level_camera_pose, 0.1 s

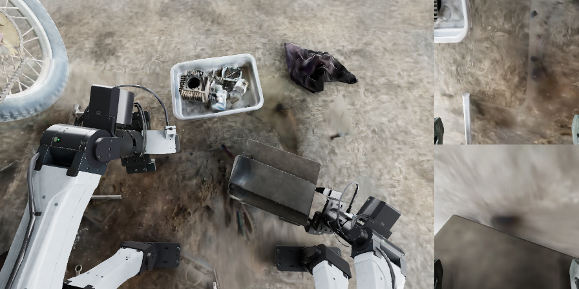R 270 674 9, -30 82 49, -33 39 -86, 97. L -207 492 162, 1 94 33, 9 33 -94, 97. Camera 726, -4 95 30, 100 5 0
R568669252470582549467539414097 L448623290501594533509533406097

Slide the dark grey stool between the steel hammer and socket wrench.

R565668254470582549464538415098 L448623290501594533509533406098
